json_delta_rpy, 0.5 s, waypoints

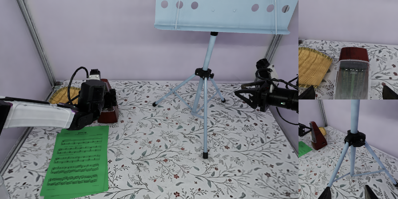R 359 -290 265, 66 70 -27, 72 -69 -1, 45. L 462 219 170, 95 9 -31, 9 -100 1, 87. Camera -165 8 671, 76 2 -65, 2 -100 -1

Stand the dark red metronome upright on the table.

{"left": {"position": {"x": 26.6, "y": -5.7, "z": -6.1}, "rotation": {"roll": 1.0, "pitch": 0.1, "yaw": -2.2}}}
